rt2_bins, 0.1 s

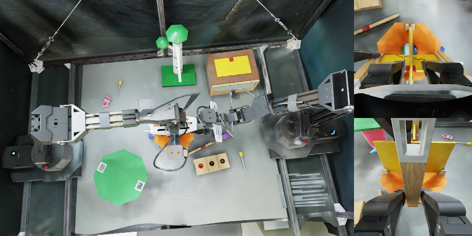R 42 -79 96, 0 83 -56, 100 1 0, 20. L 29 -3 151, 0 7 -100, 0 100 7, 26. Camera -184 -12 1019, 28 -1 -96, -9 -100 -1

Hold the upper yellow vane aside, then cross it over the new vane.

0 128 128 128 128 128 128 255 128 128 126 127 127 128 147
